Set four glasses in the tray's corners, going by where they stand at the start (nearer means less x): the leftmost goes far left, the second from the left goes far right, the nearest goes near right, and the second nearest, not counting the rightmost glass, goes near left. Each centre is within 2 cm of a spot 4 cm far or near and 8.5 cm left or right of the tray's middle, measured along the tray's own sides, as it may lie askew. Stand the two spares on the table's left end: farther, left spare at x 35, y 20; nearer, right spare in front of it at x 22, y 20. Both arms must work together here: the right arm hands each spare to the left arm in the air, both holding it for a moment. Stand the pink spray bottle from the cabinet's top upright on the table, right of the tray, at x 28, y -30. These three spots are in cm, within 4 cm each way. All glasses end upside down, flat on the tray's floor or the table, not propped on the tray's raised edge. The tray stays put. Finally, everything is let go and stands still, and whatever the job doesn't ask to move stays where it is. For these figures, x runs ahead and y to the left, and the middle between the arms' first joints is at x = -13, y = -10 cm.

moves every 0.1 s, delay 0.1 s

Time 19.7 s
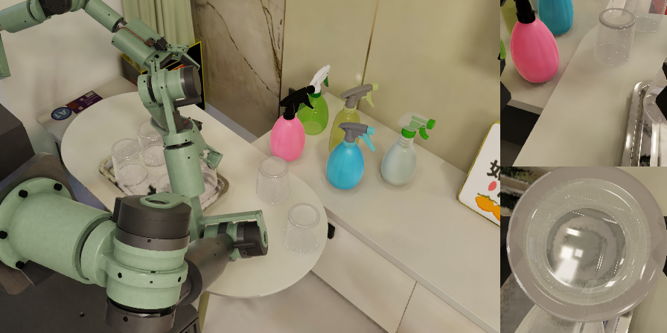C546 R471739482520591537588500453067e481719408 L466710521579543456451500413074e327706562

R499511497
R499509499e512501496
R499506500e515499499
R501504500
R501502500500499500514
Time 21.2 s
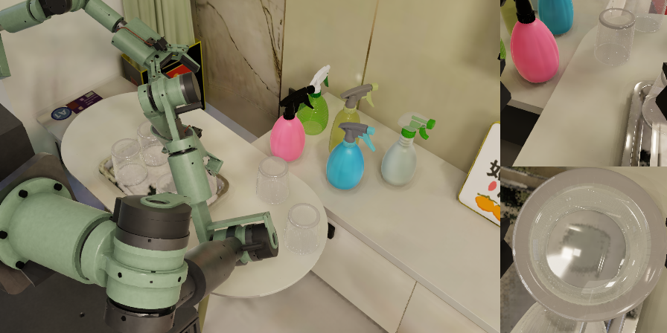C546 R470743482520591537588500453073e486719407 L466710521579543456451500413074e327706562

R501489500
R501478500
R513470500498500501500
R525467499496500502500
R543477498493500504500
R555488498491500505500
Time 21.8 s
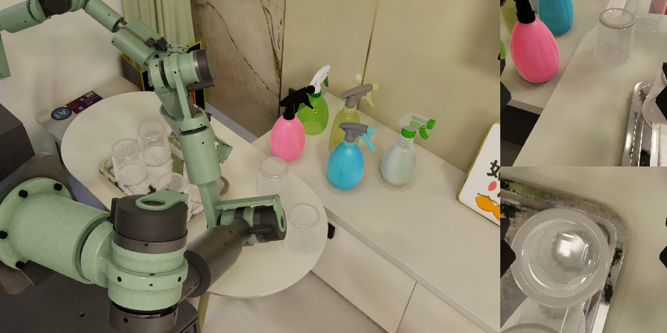C546 R480730481517593532588500453073e492711413 L466710521579543456451500413074e327706562

R560493497491501505500
R560494497491501506500
R556499497492501505500
R551503498494501503500
R532512498497500501500
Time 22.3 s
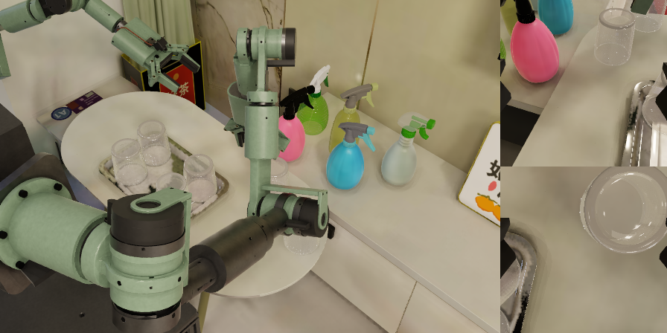C546 R510729479509598516588500453073e509702413 L466710521579543456451500413074e327706562

R516519499
R505514499
R501504499e495504500
Re494501502
hold
